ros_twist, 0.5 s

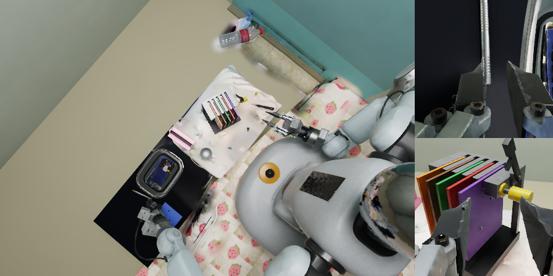R 283 -165 222, 96 22 -16, 22 -98 -1, 34. L 460 462 51, 62 -2 -79, 20 -96 18, 15. Camera 347 147 1286, 7 -8 -99, -78 -63 0

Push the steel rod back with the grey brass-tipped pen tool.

right_twist: {linear: {x: 0.000, y: 0.000, z: 0.000}, angular: {x: 0.00, y: 0.00, z: 0.00}}
right_gripper: {position: 0.035}
left_twist: {linear: {x: 0.002, y: 0.001, z: -0.030}, angular: {x: -0.01, y: 0.00, z: 0.06}}
left_gripper: {position: 0.015}
